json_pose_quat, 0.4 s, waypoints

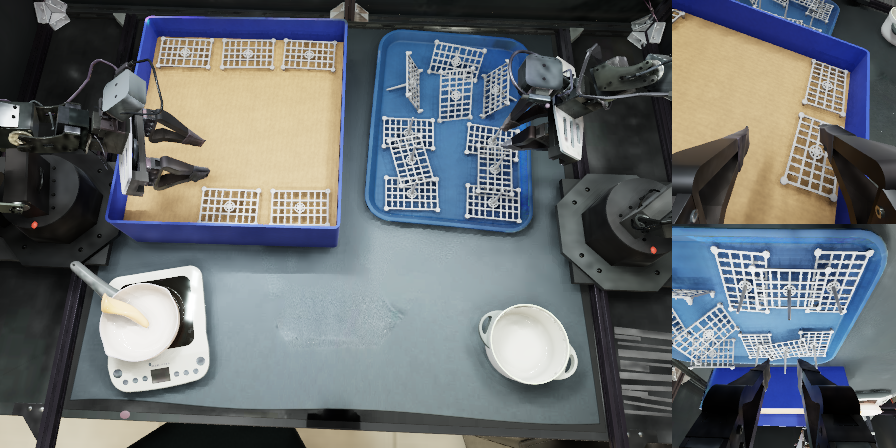R 113 -255 130, 5 57 -82, -100 5 -2, 25. L 47 214 151, 12 -82 -56, -94 -27 20, 53. Camera -277 -1 813, 32 1 -95, 4 -100 0
{"right": {"position": [0.113, -0.255, 0.130], "rotation": [0.225, -0.658, 0.690, 0.200], "gripper": 0.025}, "left": {"position": [0.047, 0.214, 0.151], "rotation": [0.347, 0.733, -0.493, 0.315], "gripper": 0.053}}

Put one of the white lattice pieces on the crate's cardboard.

{"right": {"position": [0.111, -0.254, 0.120], "rotation": [0.217, -0.654, 0.694, 0.207], "gripper": 0.024}}
